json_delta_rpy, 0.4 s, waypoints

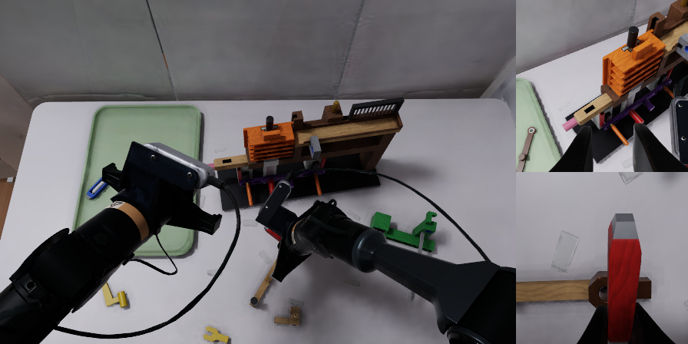R 272 -53 63, 15 16 -98, 84 -55 4, 11. L 303 104 342, 72 -39 -58, -46 -89 2, 23. Camera 67 12 864, 41 -1 -91, -1 -100 0

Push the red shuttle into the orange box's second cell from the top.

{"right": {"position": {"x": 16.2, "y": 100.5, "z": 57.4}, "rotation": {"roll": 26.9, "pitch": 0.2, "yaw": -17.7}, "grip": 0.00}, "left": {"position": {"x": -0.4, "y": -0.2, "z": 0.1}, "rotation": {"roll": -0.3, "pitch": 0.3, "yaw": 0.2}}}
